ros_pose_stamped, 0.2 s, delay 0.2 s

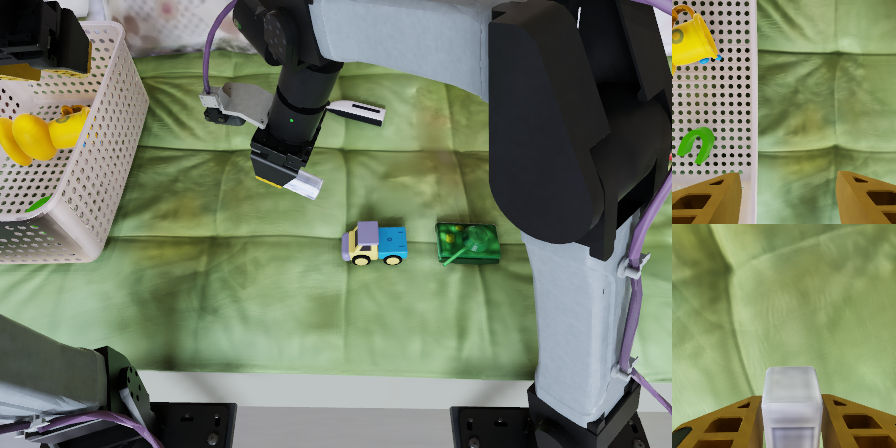R 315 92 98, 3 34 -94, 97 -23 -5, 23. L 311 301 256, 41 -5 -91, 2 -100 7, 41. Camera -76 1 547, 56 2 -83, 2 -100 -1
right_pose: {position: {x: 0.3154, y: 0.0919, z: 0.0978}, orientation: {x: -0.777, y: -0.606, z: -0.119, w: 0.127}}
right_gripper: {position: 0.0229}
left_pose: {position: {x: 0.3115, y: 0.3007, z: 0.2565}, orientation: {x: 0.977, y: 0.018, z: 0.210, w: 0.029}}
left_gripper: {position: 0.0415}

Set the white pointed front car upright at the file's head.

right_pose: {position: {x: 0.2705, y: 0.1035, z: 0.0574}, orientation: {x: -0.731, y: -0.680, z: -0.038, w: 0.044}}
right_gripper: {position: 0.0190}
left_pose: {position: {x: 0.3092, y: 0.3000, z: 0.2562}, orientation: {x: 0.978, y: 0.017, z: 0.205, w: 0.031}}
left_gripper: {position: 0.0421}
